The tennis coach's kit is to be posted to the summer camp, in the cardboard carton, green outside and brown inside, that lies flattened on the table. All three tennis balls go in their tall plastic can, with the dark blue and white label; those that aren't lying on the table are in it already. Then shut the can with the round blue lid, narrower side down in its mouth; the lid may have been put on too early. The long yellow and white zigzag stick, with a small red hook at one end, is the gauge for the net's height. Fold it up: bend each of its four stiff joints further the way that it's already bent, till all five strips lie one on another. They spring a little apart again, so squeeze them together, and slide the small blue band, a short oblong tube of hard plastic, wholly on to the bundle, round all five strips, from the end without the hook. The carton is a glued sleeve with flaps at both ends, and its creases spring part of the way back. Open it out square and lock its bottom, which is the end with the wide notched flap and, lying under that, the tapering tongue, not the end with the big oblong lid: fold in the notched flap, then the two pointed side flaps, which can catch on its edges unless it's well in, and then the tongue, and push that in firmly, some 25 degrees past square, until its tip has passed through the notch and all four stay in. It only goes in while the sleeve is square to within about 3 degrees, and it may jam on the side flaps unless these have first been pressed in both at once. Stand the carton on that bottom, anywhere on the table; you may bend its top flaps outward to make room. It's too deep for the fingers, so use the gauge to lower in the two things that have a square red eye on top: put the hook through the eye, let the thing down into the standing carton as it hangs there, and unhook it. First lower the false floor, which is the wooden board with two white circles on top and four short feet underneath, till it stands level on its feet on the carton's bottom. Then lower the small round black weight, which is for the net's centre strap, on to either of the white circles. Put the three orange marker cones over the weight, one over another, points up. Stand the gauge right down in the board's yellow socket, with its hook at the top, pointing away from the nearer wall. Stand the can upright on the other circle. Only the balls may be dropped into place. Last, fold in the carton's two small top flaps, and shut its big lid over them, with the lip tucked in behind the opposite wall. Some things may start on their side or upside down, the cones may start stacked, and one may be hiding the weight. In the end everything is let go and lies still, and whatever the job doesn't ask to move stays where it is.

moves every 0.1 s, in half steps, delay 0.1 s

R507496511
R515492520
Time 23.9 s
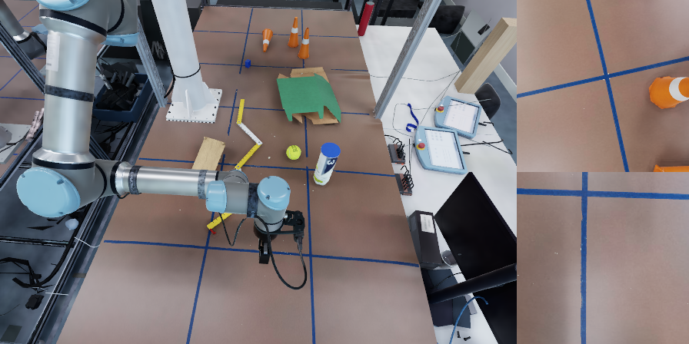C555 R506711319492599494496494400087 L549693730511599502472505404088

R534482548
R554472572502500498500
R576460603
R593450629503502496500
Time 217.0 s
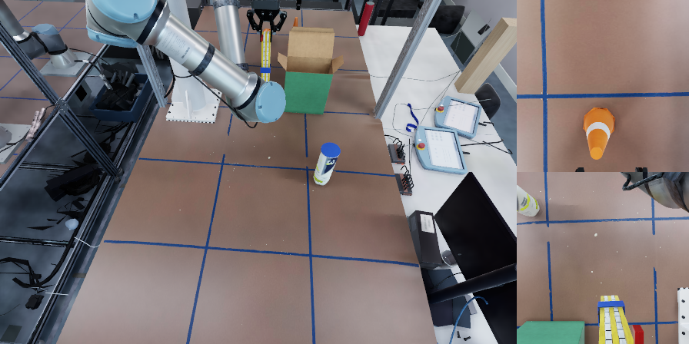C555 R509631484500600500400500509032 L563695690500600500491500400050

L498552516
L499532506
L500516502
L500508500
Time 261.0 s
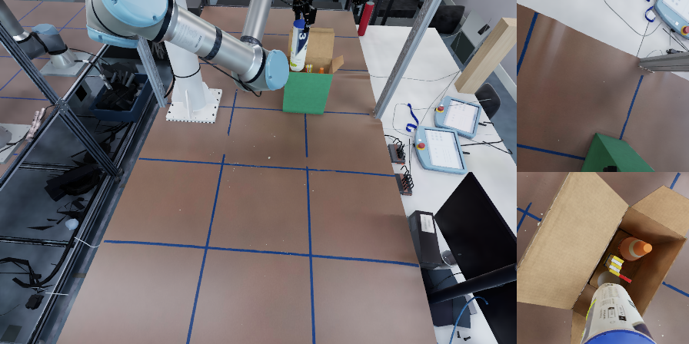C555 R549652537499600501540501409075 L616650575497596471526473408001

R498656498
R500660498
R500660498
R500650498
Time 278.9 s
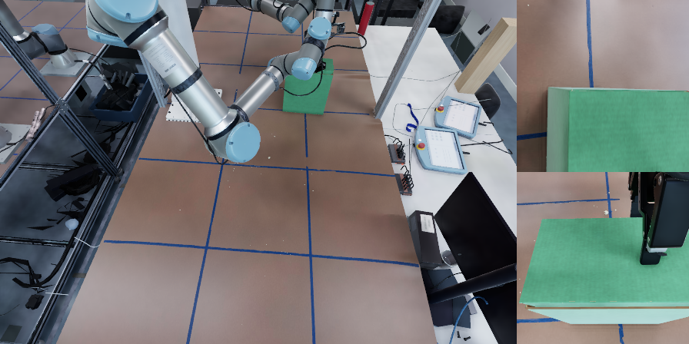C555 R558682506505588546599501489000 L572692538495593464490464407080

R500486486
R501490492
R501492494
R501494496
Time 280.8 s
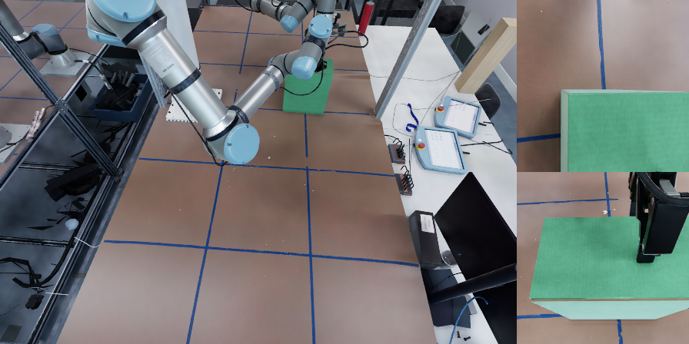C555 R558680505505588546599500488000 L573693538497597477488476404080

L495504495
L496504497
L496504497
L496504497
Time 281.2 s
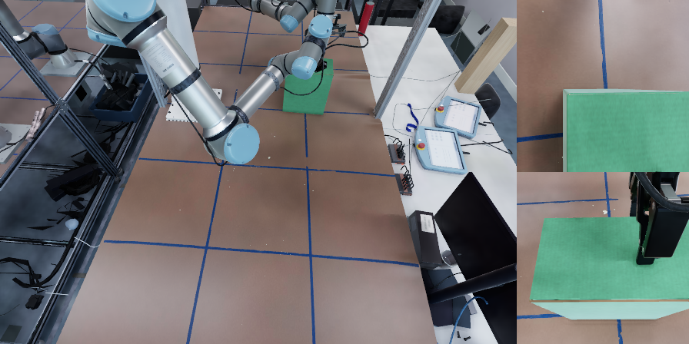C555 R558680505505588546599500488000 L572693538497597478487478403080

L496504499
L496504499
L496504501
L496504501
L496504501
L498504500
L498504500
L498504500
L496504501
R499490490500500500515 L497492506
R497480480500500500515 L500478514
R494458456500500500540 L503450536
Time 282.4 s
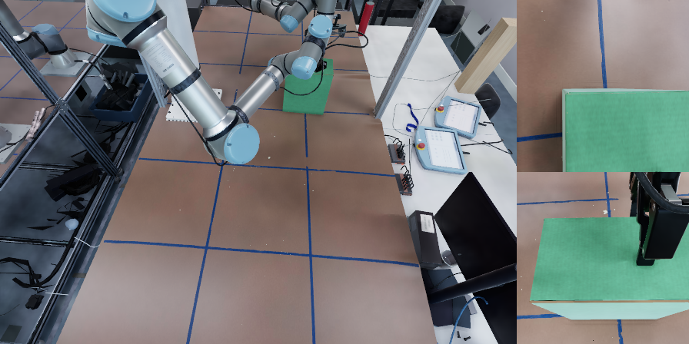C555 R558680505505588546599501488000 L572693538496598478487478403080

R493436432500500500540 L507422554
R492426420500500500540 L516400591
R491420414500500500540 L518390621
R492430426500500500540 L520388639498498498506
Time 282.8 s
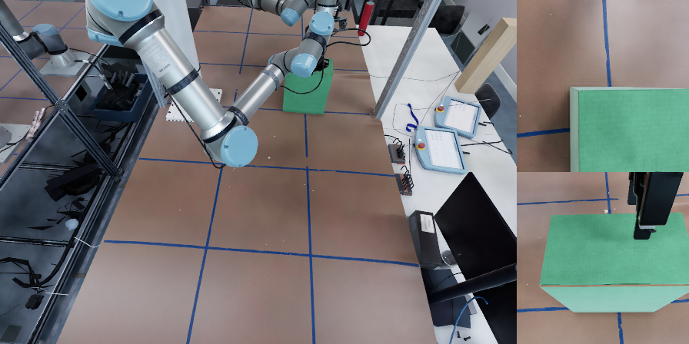C555 R557673497505589546599501489035 L573684545496598478487478403080

R494442438500500500540 L521392649498498498506
R497460458500500500540 L518404637498498498507
R498476472500500500538 L516416625498500500507
R500486484500500498530 L513434599
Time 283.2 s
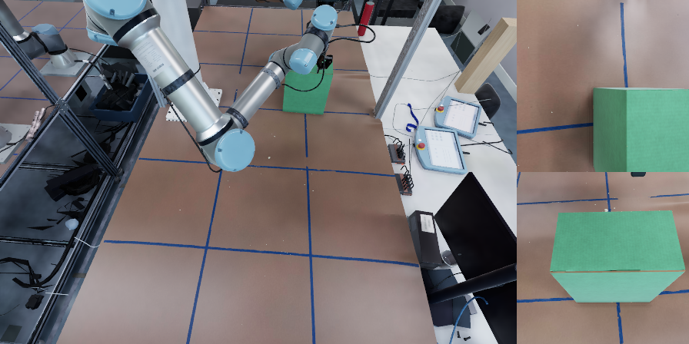C555 R556666491505589546599501489067 L575671562497597478488478403086

R501492490500500498520 L510448577
R501494494500500498509 L507464552
R501496494 L504478532
R501498496 L504486518
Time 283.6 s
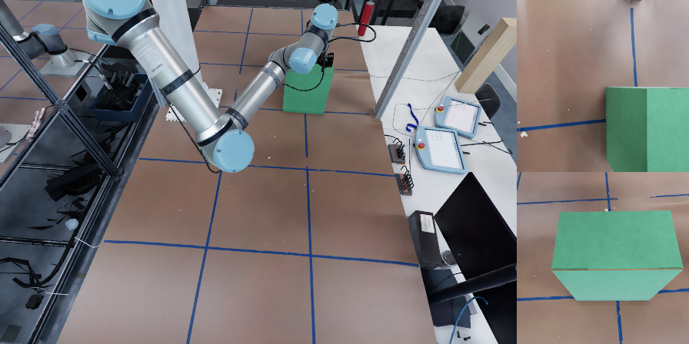C555 R556666490505589546599500489087 L576666571496597478487477403087

R501498496 L503492510
L503494506
L502496504
L500498502
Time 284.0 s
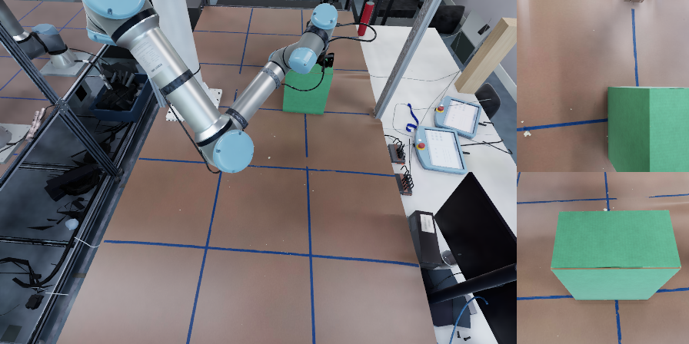C555 R556665489505589546599500489087 L576665572496597478487477403087

L500498502
hold
hold
hold
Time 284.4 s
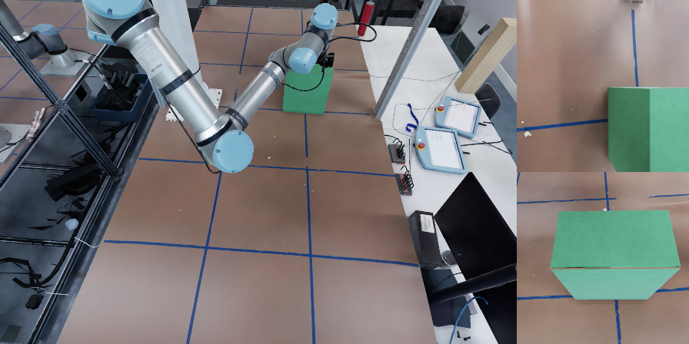C555 R556665489505589546599500489087 L576665572496597477487477404087

hold
hold
hold
hold
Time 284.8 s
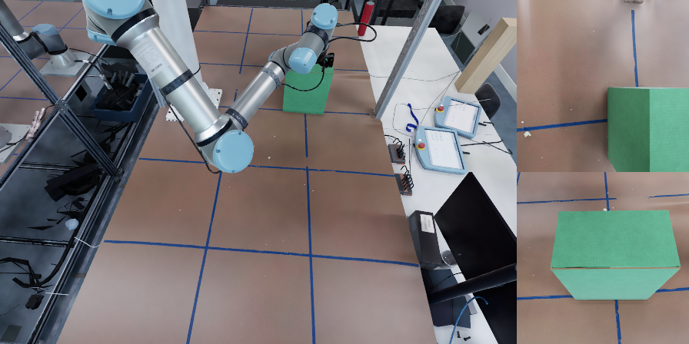C555 R556665489505589546599500489087 L576665572496597477487477404087

hold
hold
hold
hold
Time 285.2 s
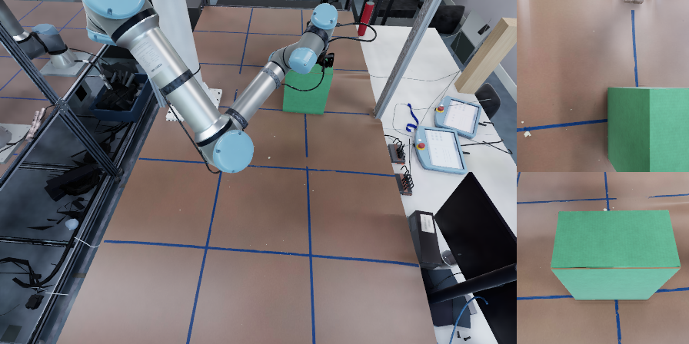C555 R556665489505589546599500489087 L576665572496597477487477404087

hold
hold
hold
hold
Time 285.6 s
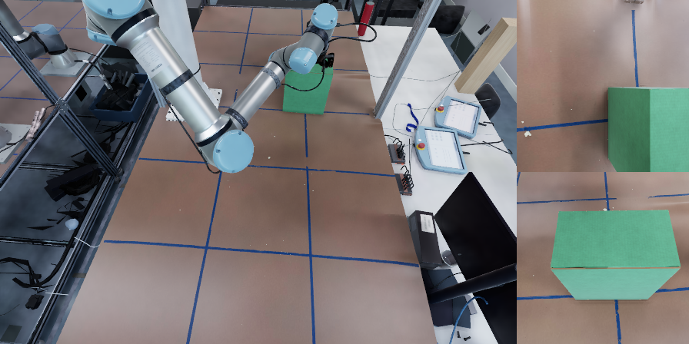C555 R556665489505589546599500489087 L576665572496597477487477404087

done
